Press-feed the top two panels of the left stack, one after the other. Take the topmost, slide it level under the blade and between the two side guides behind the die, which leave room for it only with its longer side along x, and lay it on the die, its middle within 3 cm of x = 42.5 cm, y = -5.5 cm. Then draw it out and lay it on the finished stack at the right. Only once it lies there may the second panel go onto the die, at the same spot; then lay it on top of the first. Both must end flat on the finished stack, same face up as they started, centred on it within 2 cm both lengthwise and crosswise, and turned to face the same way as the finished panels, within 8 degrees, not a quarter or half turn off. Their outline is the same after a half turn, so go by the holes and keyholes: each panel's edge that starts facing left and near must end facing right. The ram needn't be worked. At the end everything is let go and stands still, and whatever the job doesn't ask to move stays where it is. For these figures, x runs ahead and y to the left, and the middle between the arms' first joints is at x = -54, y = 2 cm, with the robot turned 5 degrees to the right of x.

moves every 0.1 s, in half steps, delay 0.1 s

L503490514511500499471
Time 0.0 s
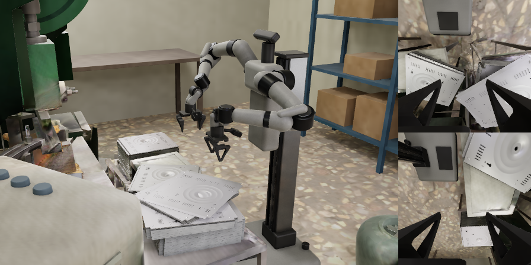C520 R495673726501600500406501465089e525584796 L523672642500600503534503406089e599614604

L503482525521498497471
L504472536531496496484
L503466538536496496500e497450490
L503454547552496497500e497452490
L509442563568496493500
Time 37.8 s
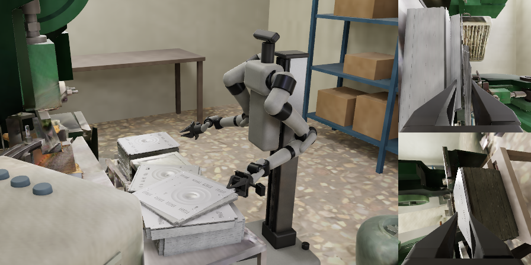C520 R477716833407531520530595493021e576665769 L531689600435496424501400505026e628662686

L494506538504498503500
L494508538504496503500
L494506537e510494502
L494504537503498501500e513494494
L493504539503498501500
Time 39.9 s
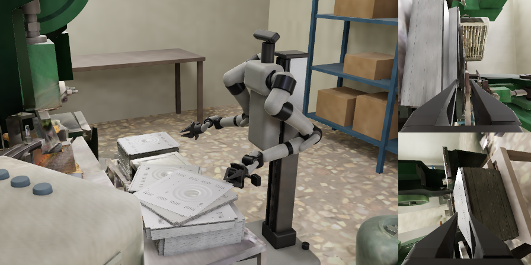C520 R477716833407531520530595493021e576665769 L529688612439497421500400504027e633660683

L496498506
L500500504
hold
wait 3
L502500495
L505498488
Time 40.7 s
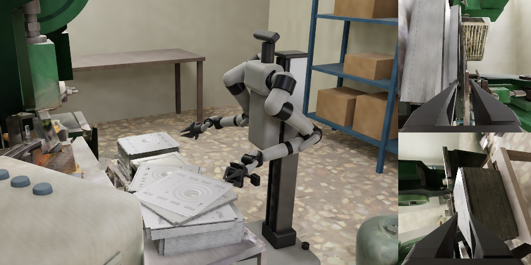C520 R477716833407531520530595493021e576665769 L529687613439498421501400502027e633660681

L511496481498502501500
L514494475e520492459
L518494469496502497500e523488453
L514492471495504498500
L513488471494502501492
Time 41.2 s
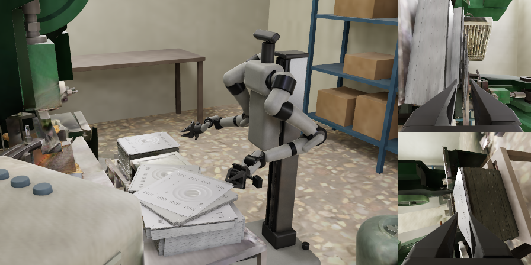C520 R477716833407531520530595493021e576665769 L531687609438499422501400501027e636658676

L510494479496504500492
L508496485497502499476e510494479
L505494488495500498481
L505494491495500498495
L505498491
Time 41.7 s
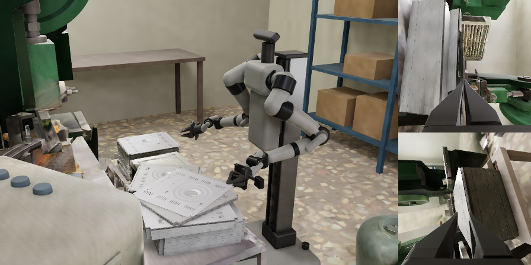C520 R477716833407531520530595493021e576665769 L532687608436498423502400501002e638657673

L505498491
L506498490
L505498491
L502498495
hold
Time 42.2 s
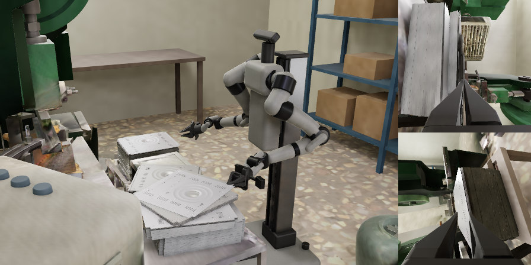C520 R477716833407531520530595493021e576665769 L532687607436498423501400502002e638657673

hold
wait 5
L498500505501496502498
L496500511501494502498
L492500520501490502498
L485500532501488502498e479512497
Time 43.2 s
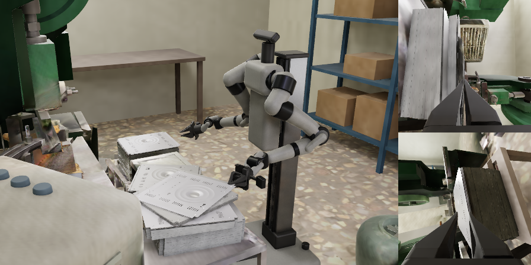C520 R477716833407531520530595493021e576665769 L533686607440497420501400504002e637658673

L486500527501490502498e482510487
L487498520501494502498
L491498513
L490500512
L494500510501502502519
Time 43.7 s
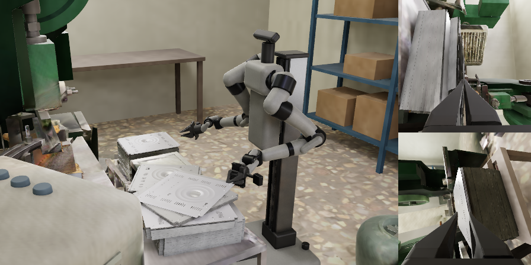C520 R477716833407531520530595493021e576665769 L532686610445497417501400503004e634660673

L494500510501502502519
L494500510501502502514
L494502510
L494502510
L496502506
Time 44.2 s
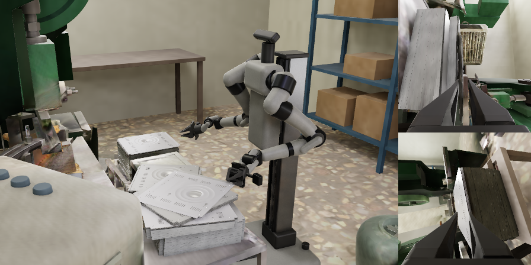C520 R477716833407531520530595493021e576665769 L531686611444496417501400503019e634660673

L497502504
L497502499502504499500
L500502496500506500500
L503502492500508500500e514488462
L506500486499506498500e517486454
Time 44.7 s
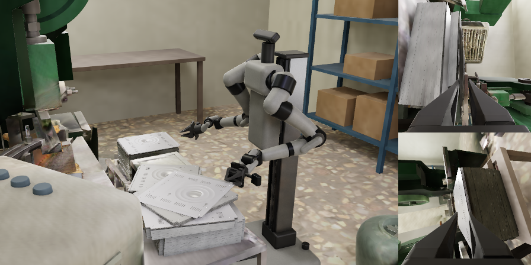C520 R477716833407531520530595493021e576665769 L530688612441498419502400501019e635659672

L506494486
L504488485
L505490487
L505490487
L505490487
L505490487
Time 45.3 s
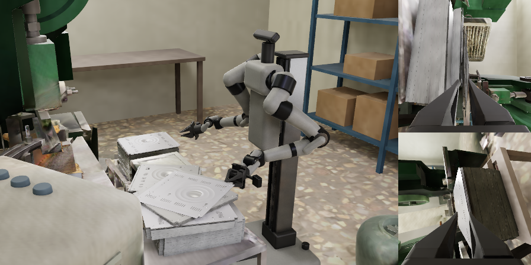C520 R477716833407531520530595493021e576665769 L531688612439498420501400502019e637658667

L504494489
L502498495
hold
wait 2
L502498495
L503496492
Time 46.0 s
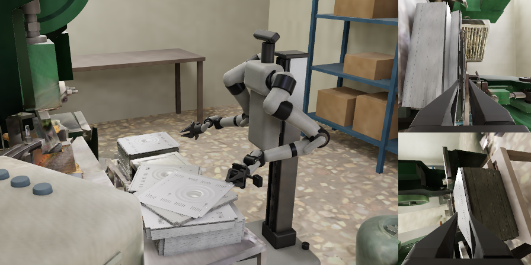C520 R477716833407531520530595493021e576665769 L531687610440497420501400502019e637657666

L505496491
L504500496e505492475
L504502498e504494476
L500502504
L496502506501502502480
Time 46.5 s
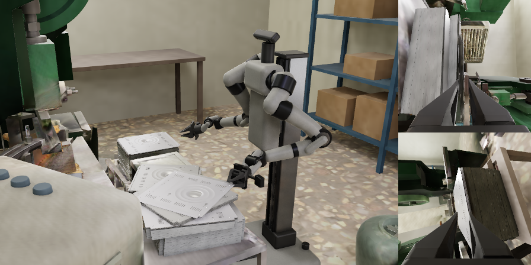C520 R477716833407531520530595493021e576665769 L532686608440498420500400503013e638656663

L496502506501500502480
L496502506500500500493
L497502504
L497500504
L498500505
L497490504497502504498
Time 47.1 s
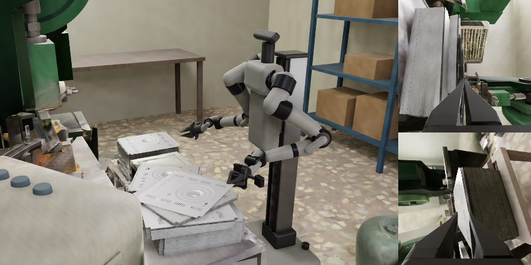C520 R477716833407531520530595493021e576665769 L532686608440497420501400503002e637656663

L499480503494502505498
L495456503488500508498
L488436504484500512498e496498478
L462414510482498513498e474506461
L441406516483500511498
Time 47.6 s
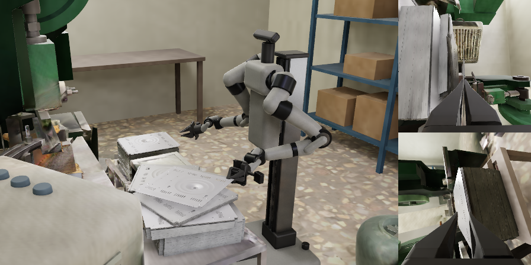C520 R477716833407531520530595493021e576665769 L530678609442488419505401511002e634657660

L420394524486504512498
L415392526486504512498
L406400535489510510498
L402410537493512508498e407508443
L399420543498518505498e405500444
